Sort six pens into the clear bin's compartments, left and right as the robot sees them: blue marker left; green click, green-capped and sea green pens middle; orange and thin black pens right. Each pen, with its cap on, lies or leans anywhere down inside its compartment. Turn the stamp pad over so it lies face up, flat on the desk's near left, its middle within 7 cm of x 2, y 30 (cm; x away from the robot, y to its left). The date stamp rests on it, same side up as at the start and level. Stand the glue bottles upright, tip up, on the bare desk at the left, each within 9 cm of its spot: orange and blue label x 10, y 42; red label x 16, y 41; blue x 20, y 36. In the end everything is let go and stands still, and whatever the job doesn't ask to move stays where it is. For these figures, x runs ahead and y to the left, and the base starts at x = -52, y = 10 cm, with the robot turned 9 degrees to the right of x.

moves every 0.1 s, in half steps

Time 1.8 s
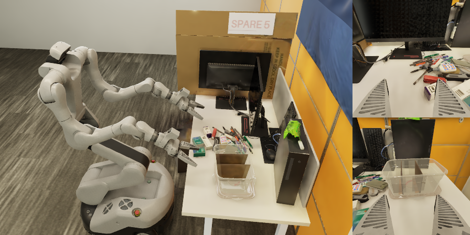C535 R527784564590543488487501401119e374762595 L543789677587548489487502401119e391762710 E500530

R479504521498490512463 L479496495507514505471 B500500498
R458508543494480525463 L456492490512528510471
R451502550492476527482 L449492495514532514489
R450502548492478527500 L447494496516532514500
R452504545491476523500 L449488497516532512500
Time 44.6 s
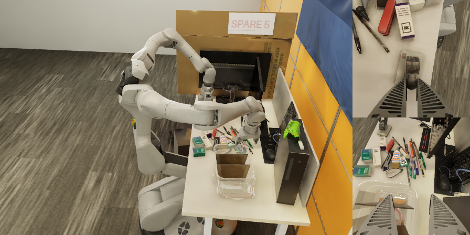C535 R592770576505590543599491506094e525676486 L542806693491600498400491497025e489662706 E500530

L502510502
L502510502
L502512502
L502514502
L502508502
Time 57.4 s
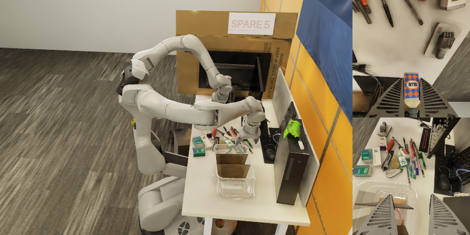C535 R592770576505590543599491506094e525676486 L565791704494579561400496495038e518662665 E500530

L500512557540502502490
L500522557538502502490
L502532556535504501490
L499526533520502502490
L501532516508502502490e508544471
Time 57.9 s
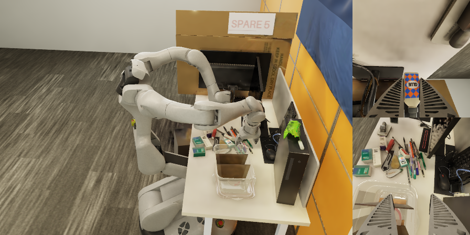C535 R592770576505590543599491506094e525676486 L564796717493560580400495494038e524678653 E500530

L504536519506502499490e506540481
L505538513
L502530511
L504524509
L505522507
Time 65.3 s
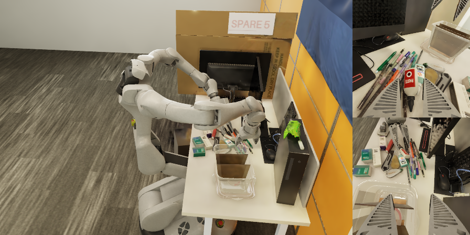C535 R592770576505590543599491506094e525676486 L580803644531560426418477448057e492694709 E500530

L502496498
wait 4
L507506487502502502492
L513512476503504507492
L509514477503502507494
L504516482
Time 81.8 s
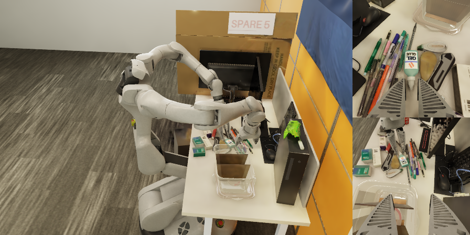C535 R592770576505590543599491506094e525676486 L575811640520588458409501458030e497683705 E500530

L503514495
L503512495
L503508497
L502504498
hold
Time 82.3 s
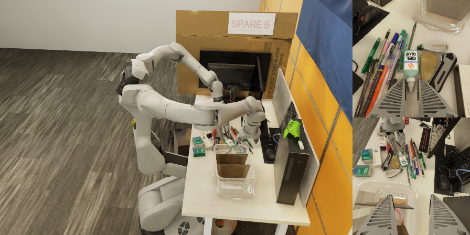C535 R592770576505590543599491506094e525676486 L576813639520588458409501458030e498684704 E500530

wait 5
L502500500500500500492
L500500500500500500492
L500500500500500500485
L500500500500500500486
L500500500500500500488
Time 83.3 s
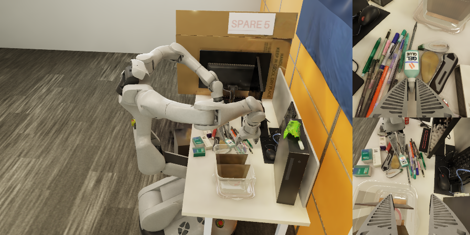C535 R592770576505590543599491506094e525676486 L576813639520588458409501458019e498684704 E500530

L500500500500500500492
L500500500500500500492
L500476502500500500492
L500450502
L499432514
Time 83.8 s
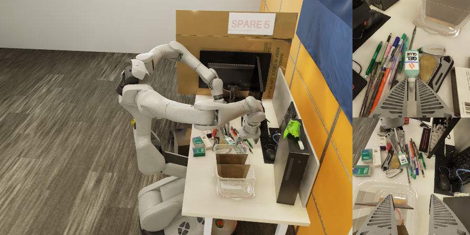C535 R592770576505590543599491506094e525676486 L575807639520588457409501459019e496681706 E500530

L498426526
L497424534
L496422538
L500454527e470486516
L503484515e486502509
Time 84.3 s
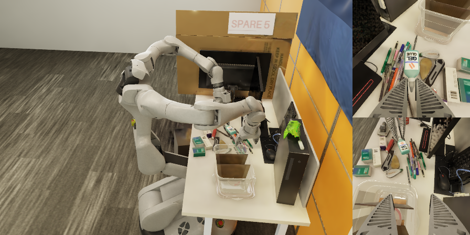C535 R592770576505590543599491506094e525676486 L575791645521588457409501458019e489674709 E500530

L492508507
L497506505
L499502506
L499502506
L499502504
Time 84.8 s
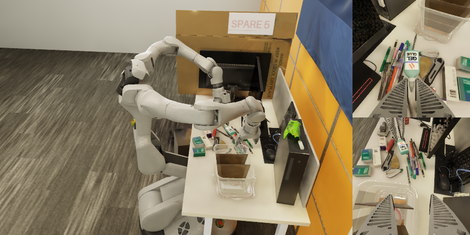C535 R592770576505590543599491506094e525676486 L575791645520588458409501458019e489674709 E500530

hold
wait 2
R500500500500500500492 L504494517514504501490
R500500500500500500492 L507488534531510500490
R500500500500500500484 L510482537536514502490
R500500500500500500484 L511480533536514502490
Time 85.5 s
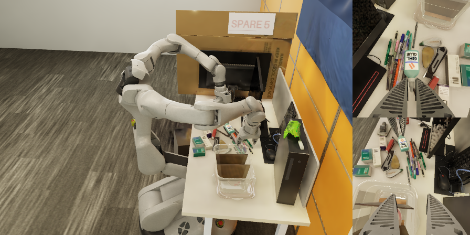C535 R592770576505590543599491506074e525676486 L576790652517595475406507465019e494668704 E500530

R500500500500500500484 L515480536536514502490
R500500500500500500484 L512480537536514502490
R500500500500500500484 L514480538536512502490
R500500500500500500484 L515480536536512502490
R500500500500500500484 L515482536537514500490e534476446
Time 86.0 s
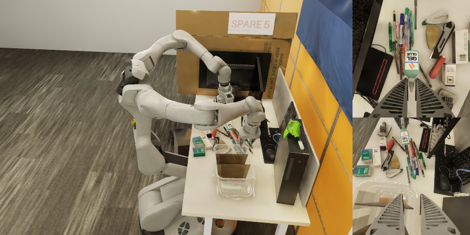C535 R592770576505590543599491506039e525676486 L579785663514599506403515480019e504659691 E500530

R500500500500500500484 L512482537537514500490e532480446
R500500500500500500486 L507488536536514504490
R500500500500500500493 L511488535536514504490
L515486534536514502490
L515486534537514500490
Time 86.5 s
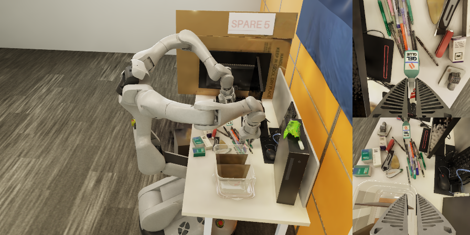C535 R592770576505590543599491506021e525676486 L581783673514592536401516497019e512656675 E500530

L513488534537514500490
L513490535536514502490
L513492534536514502490
L514492532536514502490
L512494531536514502490
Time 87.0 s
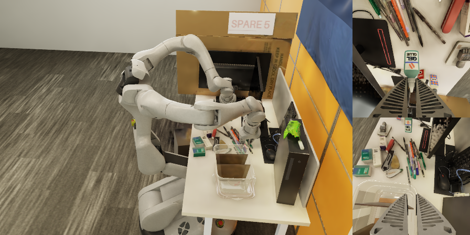C535 R592770576505590543599491506021e525676486 L584780683519576562402513514019e517658657 E500530

L511496533536514502490
L512498531536514502490
L512498531536514502490
L511506533536514504490
L513512535536514504490e508566426
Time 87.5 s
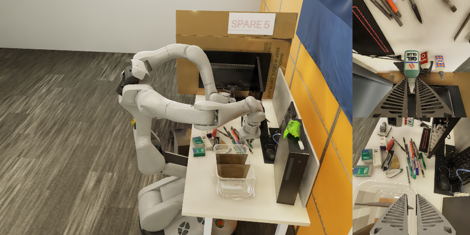C535 R592770576505590543599491506021e525676486 L587780694526553581404504529019e521668641 E500530

L513530527522510501490e508564453
L511540515508506500490
L504538519504502501490
L503528515
L504524509
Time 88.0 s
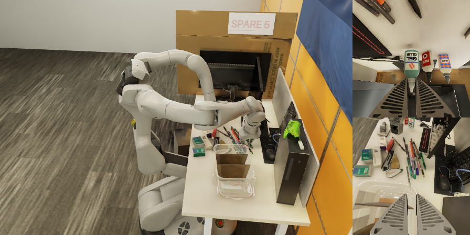C535 R592770576505590543599491506021e525676486 L589787698529547583405502532019e523679636 E500530

L505522507
L505520507
L503516507
L503514507
L501514504
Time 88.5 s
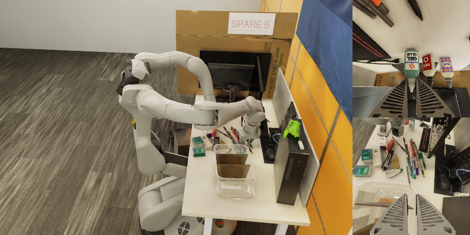C535 R592770576505590543599491506021e525676486 L589791699529547583405502532019e523683636 E500530

L502516502
L502514500
L502510500
L502504500e502512509
Le502508509
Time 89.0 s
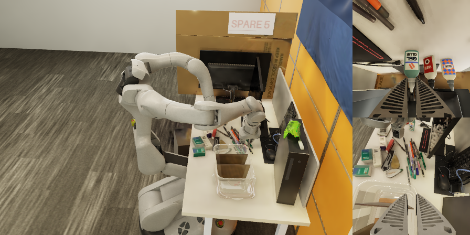C535 R592770576505590543599491506021e525676486 L590793699530546583406502533019e524685637 E500530

L495504503
hold
hold
hold
L500502500502500500520
L500502500502500500520
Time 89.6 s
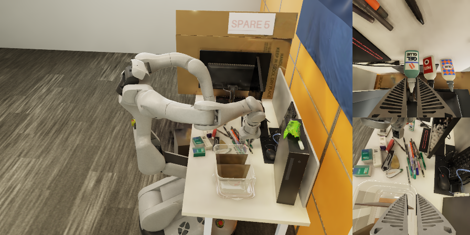C535 R592770576505590543599491506021e525676486 L589793699530546584406502533030e524685637 E500530

L500500500500500500514
hold
hold
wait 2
L492480478
L486458458
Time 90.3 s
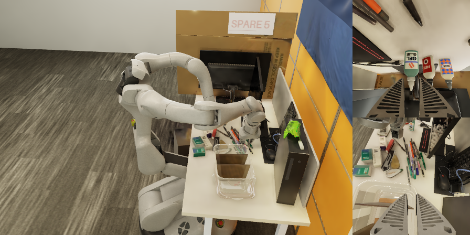C535 R592770576505590543599491506021e526676487 L588791697530546583406501533037e523683637 E500530

L485452456
R502508529494500501500 L478452469491500502500
R506516557487502501500 L470454479484500507500
R506522560485500503500 L471452492484498507500
R505534554481500502500 L473464500480498506500
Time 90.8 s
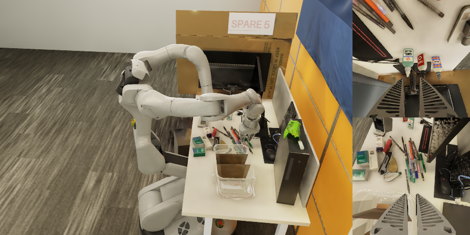C535 R594772586505593537600492506021e534673498 L582781689528556578406501533037e520665641 E500530

R508540559481502502500 L472474508478500508500
R505538554483500503500 L472478515480500508500
R508550540481498504500 L473480513478498508500
R511564533481498504500 L473482513476498507500e460432565
R506562530483498505500e530542580 L475482511478500508500e459442557
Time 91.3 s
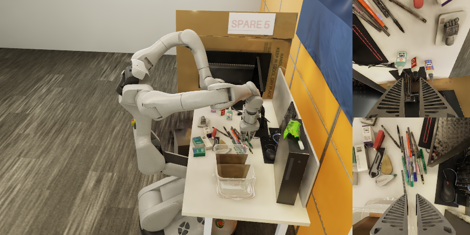C535 R598783597504598522600495507021e544675519 L575776692523572566406500533037e513649658 E500530

R506566520483498505500e523550572 L475480511478500508500
R508576510483498505500 L473482511476500507500
R506570509485498503500 L475482511478500506500
R505566507489498502500 L478482510480500506500
R502562502493500503500 L482484508482500506500
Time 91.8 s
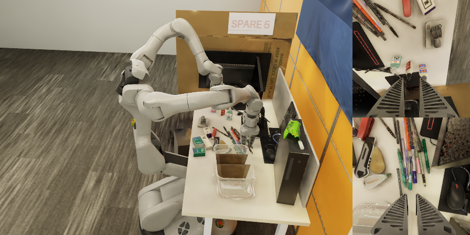C535 R601798600502599511600498508021e548685535 L569772694518584551406500533037e502638672 E500530

R498554502495500503500 L484486507485500505500
R497542503 L489488506487500503500
R499534504496498501500 L491490506491500502500
R500522500 L495494505
R496510499 L491494504493500503500
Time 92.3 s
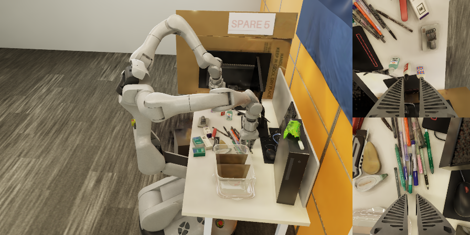C535 R601806601501600508600499508021e548691539 L566770695516589543406500533037e495636678 E500530

R498504498 L487494505489500506500
R498504498 L491490506489500504500
R498504498 L492490507491500502500
R498504498 L491492506493500503500
L491492506493500503500
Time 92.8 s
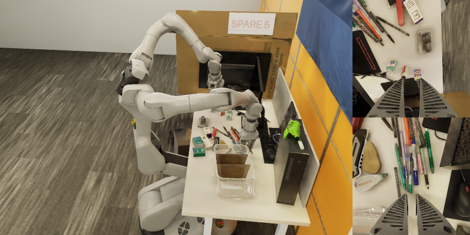C535 R601806601501600508600499508021e548691539 L563768696512593536406500533037e490635684 E500530

L491494506491500502500
L495496505
L499498504
hold
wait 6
R500510500
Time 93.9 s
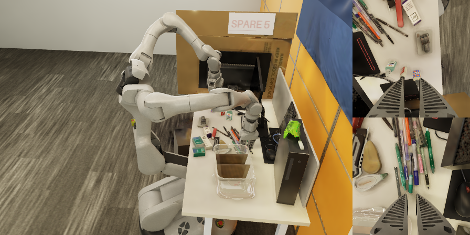C535 R600806601500600508600499509021e548692539 L562768696512594533406500533037e488635686 E500530

R500520502502500502500
R502522500
R500518500502500502500
R500514500
R502508500
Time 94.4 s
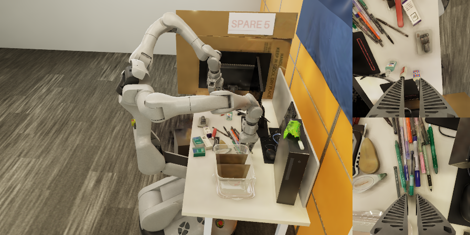C535 R600811601499600509600501509021e548695540 L562768697512594533406500533037e488635686 E500530

R502508502
R502510502
R502512502
R502506500
hold
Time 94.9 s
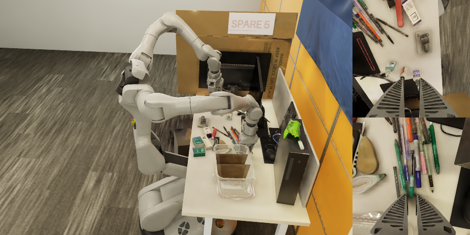C535 R600813601498600509600501509021e548697540 L562768697512594533406500533037e488635686 E500530

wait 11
R504500501500500500492
R504500501500500500492
R500500500500500500489
R500500500502500500491
R500500500502502500492
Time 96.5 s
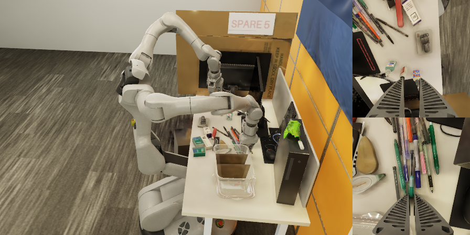C535 R600813601498600509600501509010e548696540 L562768697512594533406500533037e488635686 E500530

R500500500500502500495
R500500500500502500495
R500476498
R498452498
R499426494
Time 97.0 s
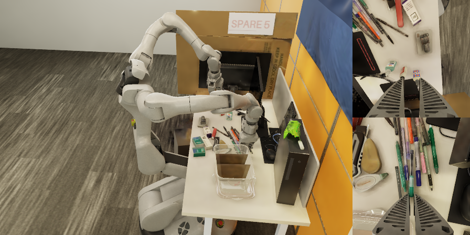C535 R599808600498600509600501509010e548693539 L562768697512594533406500533037e488635686 E500530

R495414493
R498442498
R503474503
R500490502
R500492502
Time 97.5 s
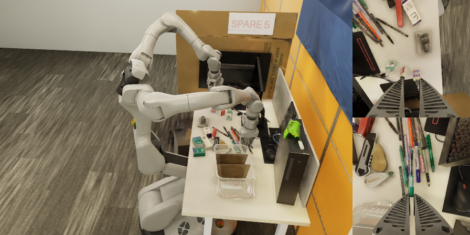C535 R599800599498600509600501509010e548687536 L562768697512594533406500533037e488635686 E500530

R501492504
R501492504
R502494502
R502496502
hold
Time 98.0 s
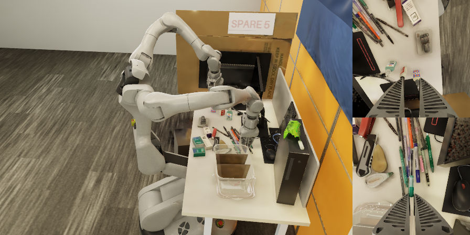C535 R599799599498600509600501509010e548685536 L562768697512594533406500533037e488635686 E500530

hold
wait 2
R490460498493488494491
R480420496486474487491
R483404486481468482491
R484404480482470480491
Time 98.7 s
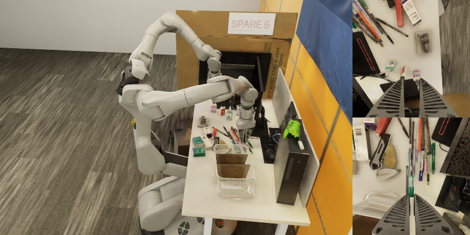C535 R594784599505600501597495525010e546673535 L562768697512594533406500533037e488635686 E500530

R485416466483470482491
R488426452483470482491e476430468
R490442443483472484491e476444458
R489454438484476486490
R491468445490482490491
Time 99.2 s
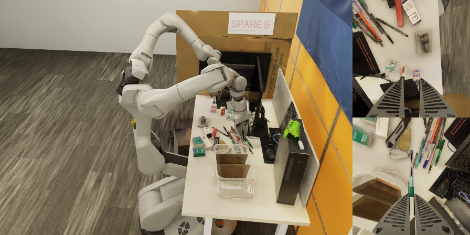C535 R590769587519598490587488548010e541657528 L562768697512594533406500533037e488635686 E500530

R493472445490482492491
R495476438488478489491
R490478439490478492491
R490476441490478492491
R491476437488478489491
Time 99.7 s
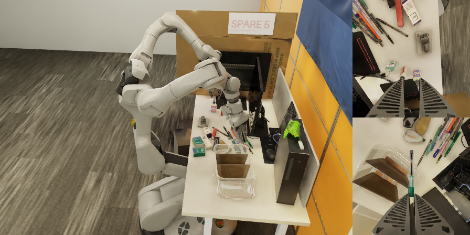C535 R588764571529594484576488564010e533647518 L562768697512594533406500533037e488635686 E500530

R490476441490480490491
R490476441490478492491
R491476437488476491491
R491480447490478492491e459480452
R493496458490476488491e467486464
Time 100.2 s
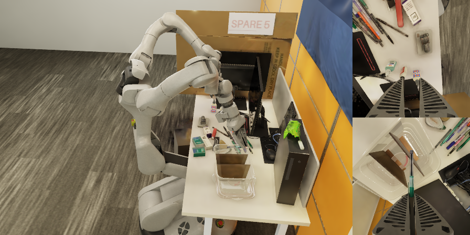C535 R586759555541589480561489578010e524640508 L562768697512594533406500533037e488635686 E500530

R491514457486472487491
R498536479485470485491
R506556501487468483491
R504576509486470487491
R499580514488474489491
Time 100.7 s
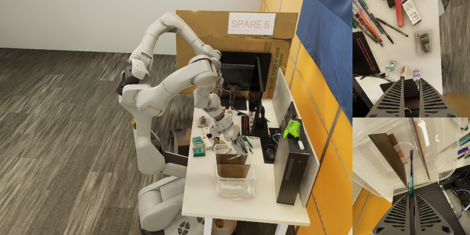C535 R588769554559579484538491592010e527641513 L562768697512594533406500533037e488635686 E500530

R498568512490480492491
R494560507491484496491
R498554510493486496491
R496548507495488497491
R497540505497490497491
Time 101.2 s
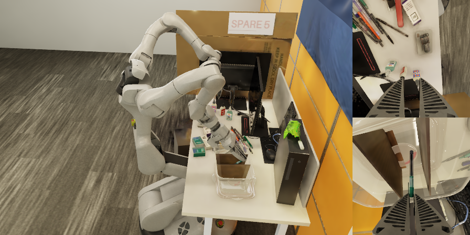C535 R589781556565575487526495596010e537651524 L562768697512594533406500533037e488635686 E500530

R497530503497494497491
R498524502
R497522503
R499520506
R499520506
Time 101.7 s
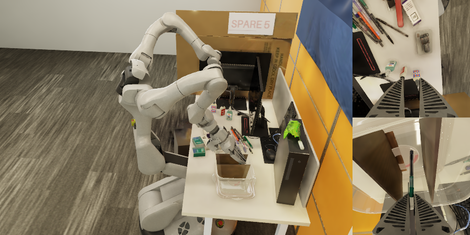C535 R589785556566574486525496597010e540656527 L562768697512594533406500533037e488635686 E500530

R497518505
R497518503
R497514505
R497510503
R499506504
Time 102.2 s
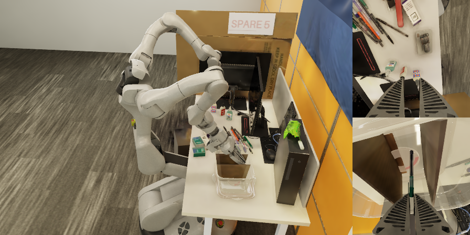C535 R589788556566574486525496597010e541658528 L562768697512594533406500533037e488635686 E500530

R499504504
R497504503
R497504503
R498506502
R498504500
hold
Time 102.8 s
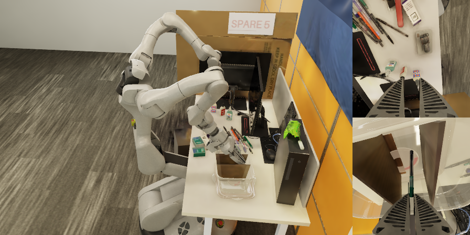C535 R589788557566574487524496597010e542659528 L562768697512594533406500533037e488635686 E500530

hold
hold
R500500500500498500514
R500500500500498500506
hold
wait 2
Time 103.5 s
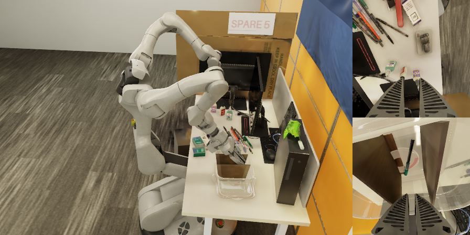C535 R589788556566574487523496597016e541658527 L562768697512594533406500533037e488635686 E500530

hold
hold
R485458503504514509500
R470416506509526516500
R485412523515530515500
R497436534517532516500
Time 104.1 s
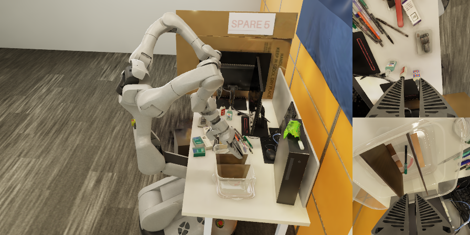C535 R584776559555582482540493592016e535649520 L562768697512594533406500533037e488635686 E500530

R511462545519532516500
R518480551519530516500
R521498554521530517500
R519508557521530517500
R519512557521530519500
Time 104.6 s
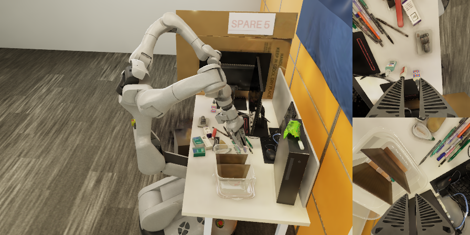C535 R589771574539591486563485576016e537654518 L562768697512594533406500533037e488635686 E500530

R519512557521530519500
R519514557521530519500
R519514557521530519500
R519518557521530519500
R516520559521530519500
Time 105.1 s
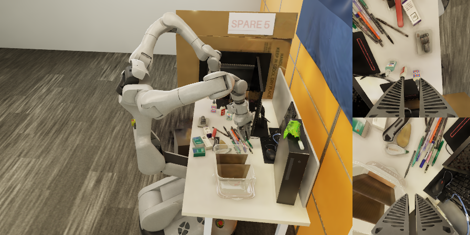C535 R596773589523597496583483554016e543665523 L562768697512594533406500533037e488635686 E500530

R515530556521528519500
R515538556523528519500
R512552552521526519500
R511562545519524518500
R504550531514518513500
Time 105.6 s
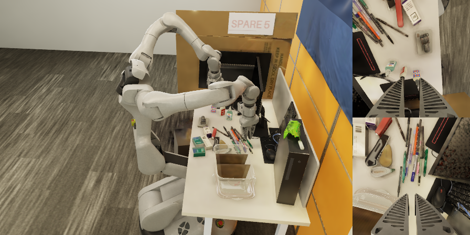C535 R601782601510599509594488531016e547679528 L562768697512594533406500533037e488635686 E500530

R500554527514514513500e507562506
R502564529516516514500e507572508
R502576519514516513500
R499554514510510510500
R497542514507506508500
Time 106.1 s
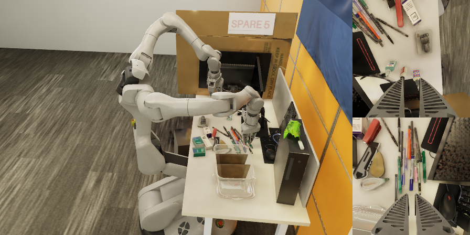C535 R603795606504598519598492521016e548692530 L562768697512594533406500533037e488635686 E500530

R496538518505506505500
R493538515503504505500
R493532513503502505500
R496526511
R496520509503504503500
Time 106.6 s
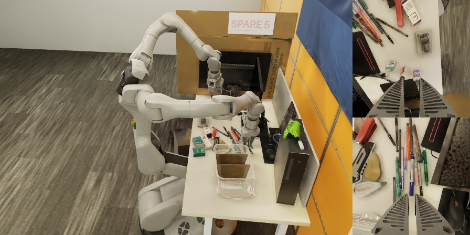C535 R603802609502598521598494518016e548697533 L562768697512594533406500533037e488635686 E500530

R496516509
R494516507
R496516507
R496514507503502503500
R496512507
